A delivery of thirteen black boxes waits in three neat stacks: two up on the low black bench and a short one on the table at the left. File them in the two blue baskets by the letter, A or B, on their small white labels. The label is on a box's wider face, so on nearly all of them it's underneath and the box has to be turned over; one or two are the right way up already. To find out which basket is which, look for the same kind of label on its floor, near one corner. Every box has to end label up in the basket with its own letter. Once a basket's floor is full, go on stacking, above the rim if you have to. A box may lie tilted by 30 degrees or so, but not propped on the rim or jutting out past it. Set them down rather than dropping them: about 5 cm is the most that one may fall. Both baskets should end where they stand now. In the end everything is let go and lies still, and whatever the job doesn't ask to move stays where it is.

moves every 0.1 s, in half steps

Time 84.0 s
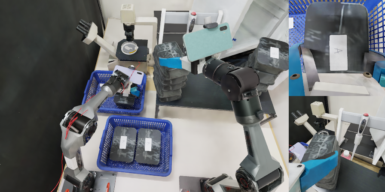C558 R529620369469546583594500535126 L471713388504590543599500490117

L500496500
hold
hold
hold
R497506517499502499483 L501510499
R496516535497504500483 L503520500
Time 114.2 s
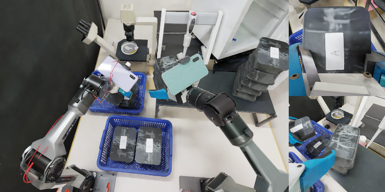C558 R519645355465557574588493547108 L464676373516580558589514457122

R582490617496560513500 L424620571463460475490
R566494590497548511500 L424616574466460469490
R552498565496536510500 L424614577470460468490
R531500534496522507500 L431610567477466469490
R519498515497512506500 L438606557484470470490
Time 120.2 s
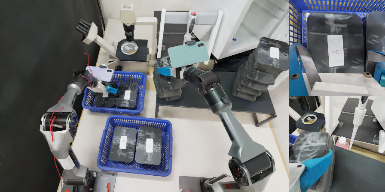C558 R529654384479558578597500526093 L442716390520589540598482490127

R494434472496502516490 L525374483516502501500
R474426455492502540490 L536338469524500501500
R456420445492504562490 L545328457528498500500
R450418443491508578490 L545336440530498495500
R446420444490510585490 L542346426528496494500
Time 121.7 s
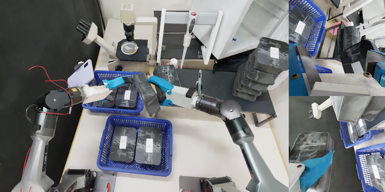C558 R503646347422534553521594472092 L474651352558551564555418516127

R491458492477514555490 L586424424464478400500
R499460499483512543490 L581422434462482401500
R506460508493512527490 L566440464471488427500
R509462514502510516490 L554456488481492451500
R510464515504510510490 L531472503491494475500
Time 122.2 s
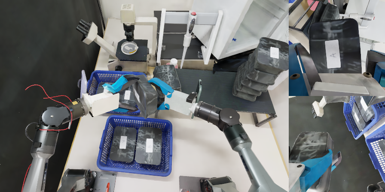C558 R501645344419524553501592460092 L489641342572531562508407537127

R510468515504508507490 L514482503494494486500
R509470514504508507490 L503488503497496492500
R509470514504506507490 L501490501499498493500
R507474513504506504490 L501492501
R506480508 L503492500
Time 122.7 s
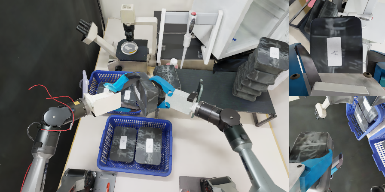C558 R502643345419522555498592461092 L490640342573529562504408538127

R504484507 L501494501
R501490504 L499494501
L499496501
hold
hold
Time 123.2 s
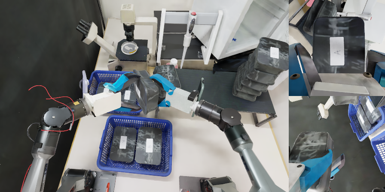C558 R502641346420521556498593463092 L490639342573528562503408538127

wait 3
L510498504
L520498508
L533498512501500499500
L540502517
L537504517
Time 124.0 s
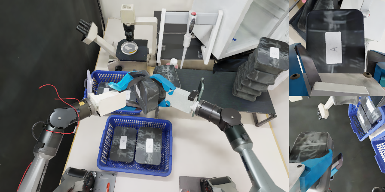C558 R502641346420520556497593463092 L496637342574525563501407536127

L533508518
L519506515
L509504511
L503502508
L503502506
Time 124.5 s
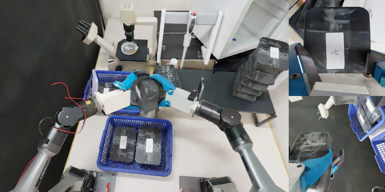C558 R502641346420520556498593463092 L499639344573526563502407537127

L503500506
L503500506
L501500504
hold
L501500501500500500475
L503500500500502500475
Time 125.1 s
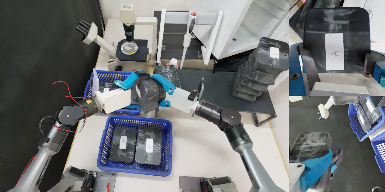C558 R502641346420521556497593463092 L499639345573527563502407537121

L500500500499500499482
L500500500500500500482
L501500499499500499482
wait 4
R500500500500500500517
R500500500500500500517
R500500500500500500512
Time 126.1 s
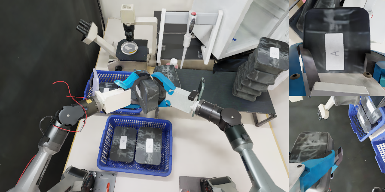C558 R502640346420520556497593463108 L499639345573527563502407537120

hold
hold
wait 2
R511504500
R523506503
R539496485514494486500 L493502499509502508490
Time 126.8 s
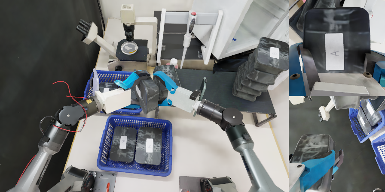C558 R504640347421520558497593463108 L499639345573527563502407538120

R545488463529486473500 L486502497514506517490
R531480440549478453500 L483506500532512539490
R511478426562474440500 L482506502547518558490
R498486428566474433500 L479504510560520573490
R497494435566474430500 L480506514566522579490
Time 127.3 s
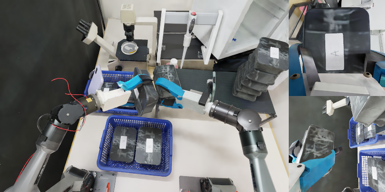C558 R510636337421527555532595500108 L497640345571533562533407513120

R494508446563474430500 L479506516567524583490
R492516453562472429500 L476506519566526584490
R487526465559470429500 L475504520564526586490
R487530479559472432500 L473506521564528586490
R486528489557470436500 L472504523562528586490
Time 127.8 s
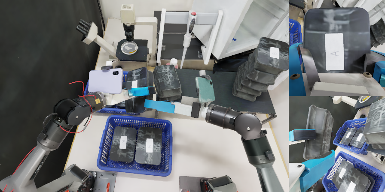C558 R507639327425542552565561545108 L494643346562544565575443467120

R484526496559470437500 L469502526562530588490
R486522497560466439500 L468498527562530588490
R487522499560464439500 L466494529560530590490
R490522502557464441500 L469490529559530589490
R492520500556466443500 L469486531556528589490
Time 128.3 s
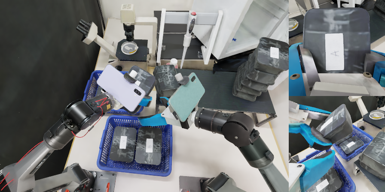C558 R503643323430551550563509578108 L491645349550553569578507438120

R493516504546472456500 L472486529547522572490
R496514507536480466500 L475484526537516556490
R500508511521488479500 L479482521524508535490
R500504511511494489500 L483486517516504521490
R502502510507498493500 L489484514510502513490
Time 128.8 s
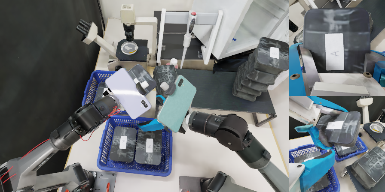C558 R502644323433554551552485584108 L488645351542555572566536434120

R501506507504500496500 L490484513510502510490
R503506508504500496500 L490484513510502507490
R503506508 L489484511510500507490
R501504507 L490486510509500506490
R500504506 L493488507506500503490
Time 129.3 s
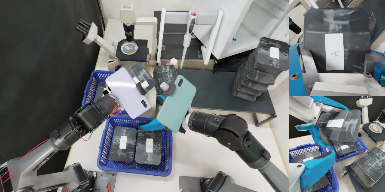C558 R502644323433554552552484584108 L488644352541554574564540435120

R499504504 L497492503
L499496501
hold
hold
hold
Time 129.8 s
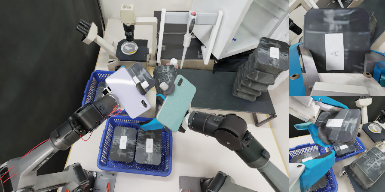C558 R502644324434554552552483584108 L487643352541553574564541435120

hold
R506504511497506500500 L496514513493492499490
R513506524497510500500 L492532526487486499490
R529512551494524500500 L481570551472470497490
R545514575492536503500 L472606568458456495490
